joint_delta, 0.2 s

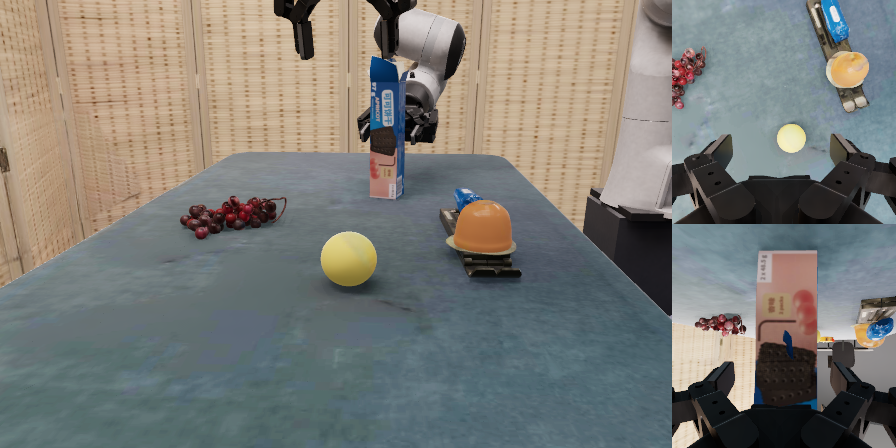R joints -23 24 -14 -136 70 98 -26, 432 -307 105, 31 89 -34, -95 33 -1, 85. L joints -5 -2 -11 -128 -13 125 55, 483 66 247, -6 -18 -98, -95 32 0, 85. Camera 447 668 241, 8 -95 -29, -100 -8 -1

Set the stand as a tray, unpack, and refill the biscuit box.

R466484465526431451525500 L500500500500500500500501
